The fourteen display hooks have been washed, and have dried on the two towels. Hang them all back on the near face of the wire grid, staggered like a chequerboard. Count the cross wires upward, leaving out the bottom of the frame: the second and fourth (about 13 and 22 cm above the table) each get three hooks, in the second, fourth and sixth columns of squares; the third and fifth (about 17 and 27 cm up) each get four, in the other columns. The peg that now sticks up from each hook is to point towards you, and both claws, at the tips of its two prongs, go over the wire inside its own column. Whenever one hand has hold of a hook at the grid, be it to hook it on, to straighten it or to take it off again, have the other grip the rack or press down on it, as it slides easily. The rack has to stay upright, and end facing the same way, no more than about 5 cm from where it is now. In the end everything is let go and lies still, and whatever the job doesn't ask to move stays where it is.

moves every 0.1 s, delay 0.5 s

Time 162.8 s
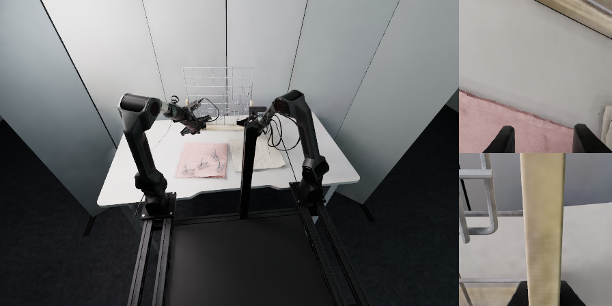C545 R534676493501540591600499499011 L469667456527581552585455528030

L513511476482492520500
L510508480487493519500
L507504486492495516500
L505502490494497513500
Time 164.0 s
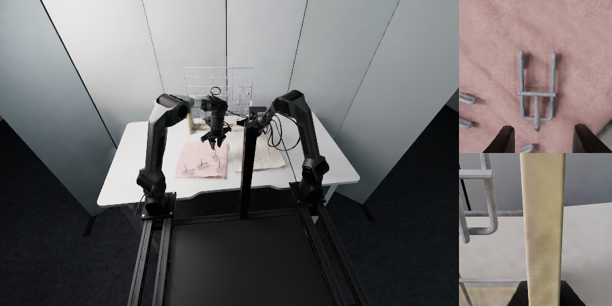C545 R534676493501540591600499499011 L485678436491600498579509561030

L499498501
hold
hold
hold
hold
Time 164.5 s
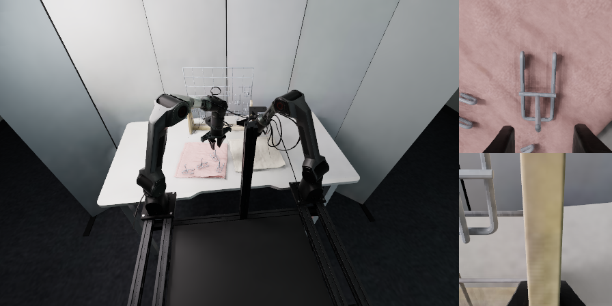C545 R534676493501540591600499499011 L485677436490599498579509560030

L500509497
L499519494500502500500
L499525495
L499528497
L499524500
L499521500
L499513501
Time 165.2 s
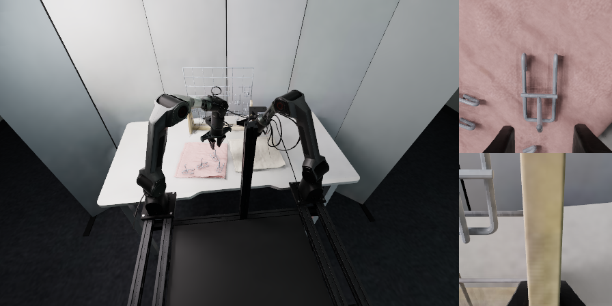C545 R534676493501540591600499499011 L484678435488599498580511559030

L499506501
L499503501500500499470
L499502500500500499470
L499502500500500499484
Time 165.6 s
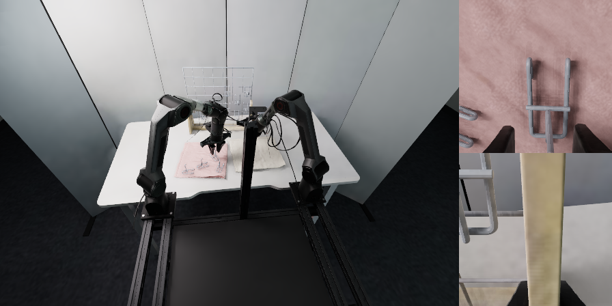C545 R534676493501540591600499499011 L484686434488599497580511558030

L500503500
L500503501
L499502501
L499491500
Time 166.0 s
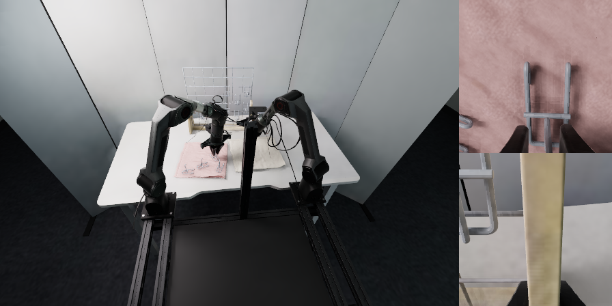C545 R534676493501540591600499499011 L484687434488599498581511558002

L500480501
L501481501
L501485501
L500492501
L500495501
L500495501
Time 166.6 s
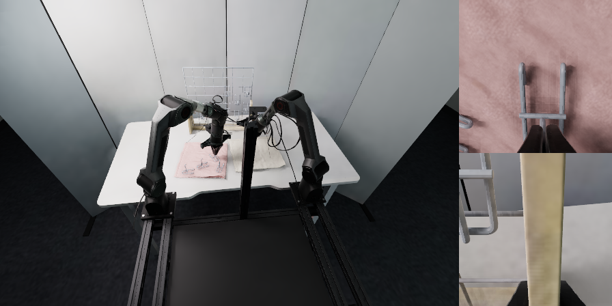C545 R534676493501540591600499499011 L483686434488599497580511558002

L501495501
L501495501
L501495501
L501496501
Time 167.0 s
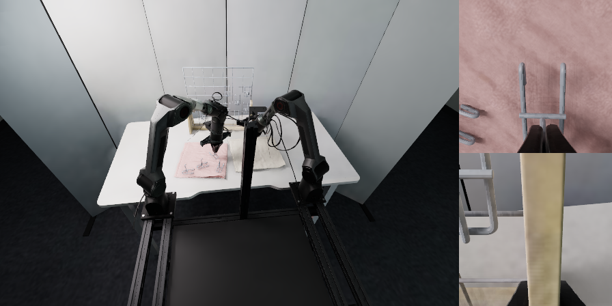C545 R534676493501540591600499499011 L484683434488599498581511558002

L500496501
L500496501
L501496501
L501497500
L501497500
L500497500
L500497500
L500497500
L501497500
L501497500
L500498500
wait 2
L501492501501500498499
L502484502
L504476507504502492499
L505470512506504485499
L505469520513508477499
L505472526518510473499
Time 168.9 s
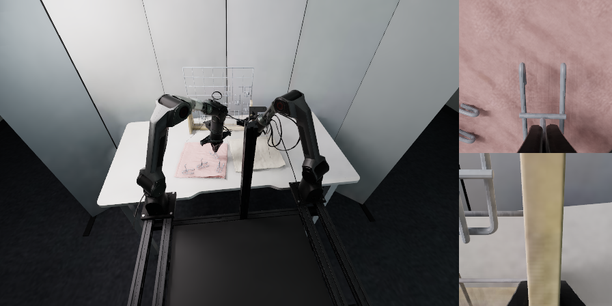C545 R534676493501540591600499499011 L484682435489599499581510558002

L506476531525512473499
L507476533529512475499
L507475535534511481499
L506474537537510486499
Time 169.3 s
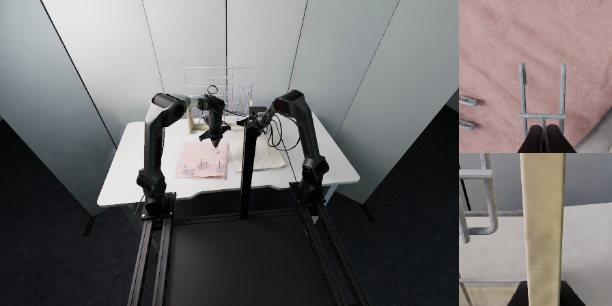C545 R534676493501540591600499499011 L484673437501600504584497555002

L504472538540508493499
L502471539542506497499
L500470539542503504499
L498470539541500509499
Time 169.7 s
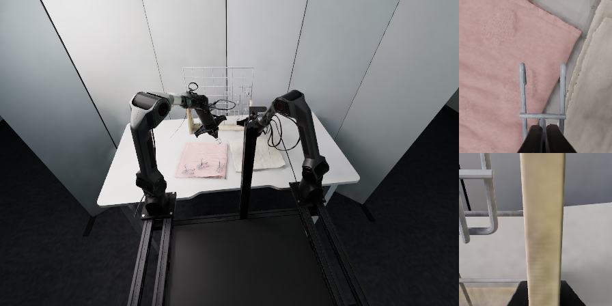C545 R534676493501540591600499499011 L486665446531591528584460537002

L498469536539497515499
L498471535537495520499
L496476533533491525499
L494478533530488527499
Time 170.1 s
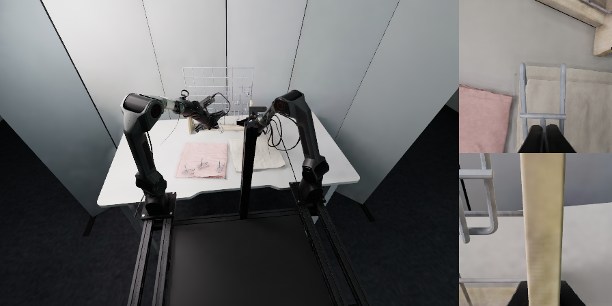C545 R534676493501540591600499499011 L488658457540570559584446507002

L495477533526485525499
L495477532522484523499
L494482530517485520499
L493487528513486517499
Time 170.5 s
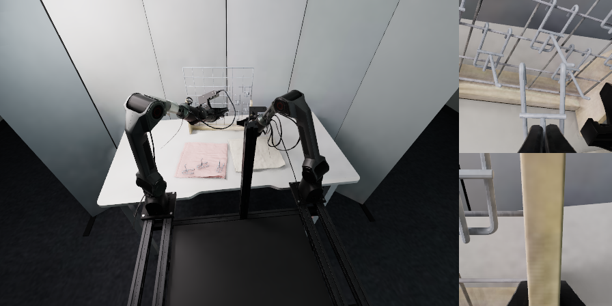C545 R534676493501540591600499499011 L489648468529546584592463489002

L494492524508490511499
L495496520504494507499
L496499512502496503499
L495500507502497502499
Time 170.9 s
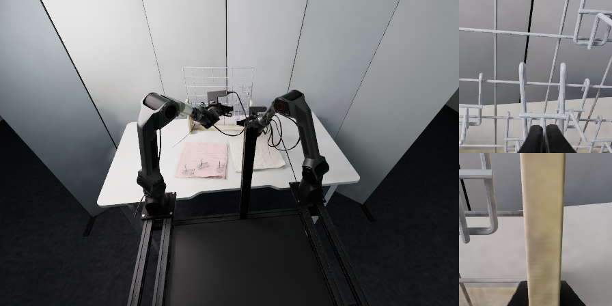C545 R534676493501540591600499499011 L489642478507528596599491495002

L494501504501497501499
L494501503501497501499
L494500503501497501499
L494500503501497500499
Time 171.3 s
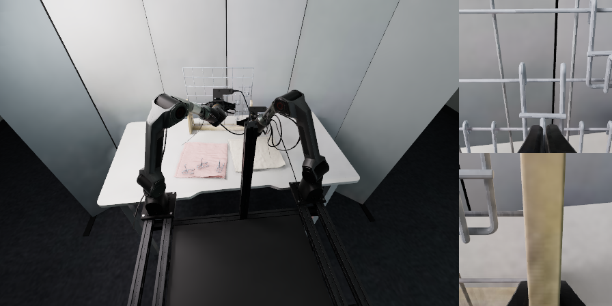C545 R534676493501540591600499499011 L490640484500522597600501500002

L494500503501497500499
L494500502
L495500502
L494500503
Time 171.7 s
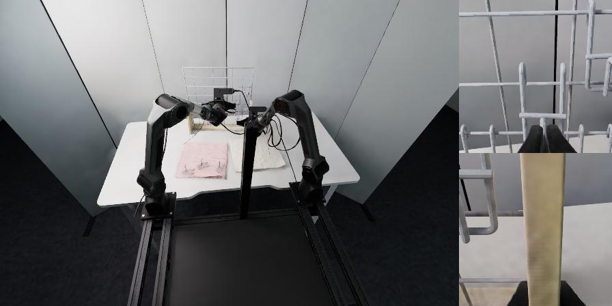C545 R534676493501540591600499499011 L490640484499523597600501500002

L494500503
L495500502
L495500502
L495503507
L496506512500497499499
L496506513500497499499
L496506512
L497506509
L497505507
L497505507
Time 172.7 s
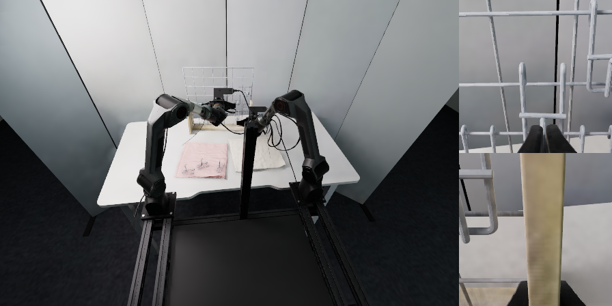C545 R534676493501540591600499499011 L490640486499523597600501501002

L497506508501498500499
L497510506500498501499
L497513504499498501499
L497514502499498502499
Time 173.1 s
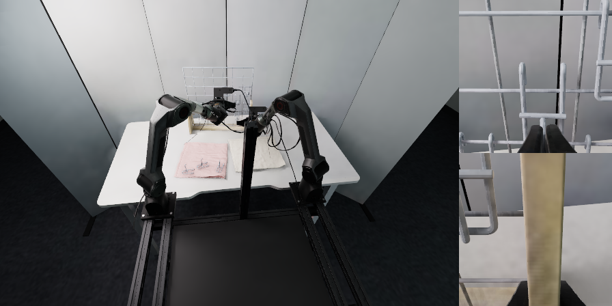C545 R534676493501540591600499499011 L489642488498523597600500502002

L497516501498498502499
L497518501498499503499
L496515501498499502499
L496510500
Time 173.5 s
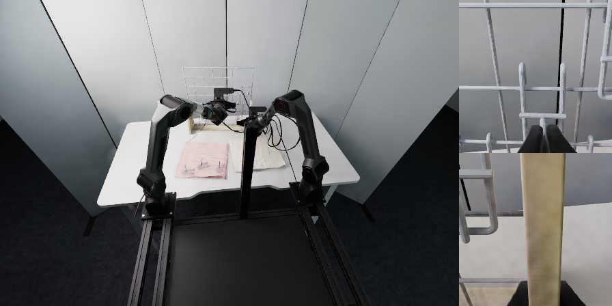C545 R534676493501540591600499499011 L489643489497523597600500503002

L496506500499499501499
L496507500
L496507500
L496507500
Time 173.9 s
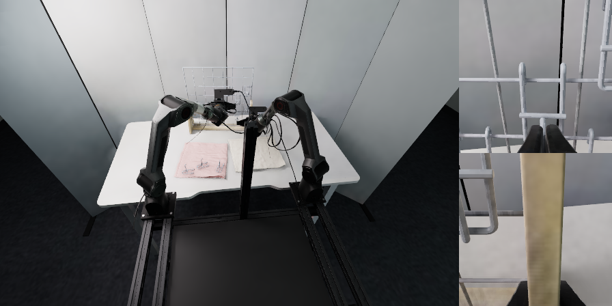C545 R534676493501540591600499499011 L489644489497524597600500503002

L496507500
L496507500
L496507500
L496507500
L497507500
L497506500
L497506500
L497506500
L497506500
L497506500
L497506500
L497505500
L497505500
L497505500
L497505500
L497505500
L497505500
L498505500
L498504500
L498504500
L498504500
L498504500
L498504500
L498504500
L498503500
L498503500
L498503500
L498503500
L498503500
L498503500500499500529
L499503500500499500529
L500500500500500500520
L505487500503501498500
L507480501504501497500
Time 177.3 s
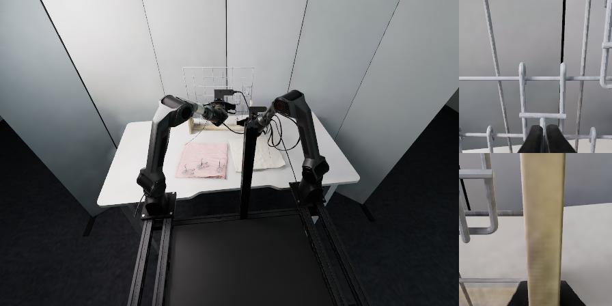C545 R534676493501540591600499499011 L489644489497523597600501503002

L508480501504501497500
L508480501504501497500
L508478494504501497500
L509477487504501498500
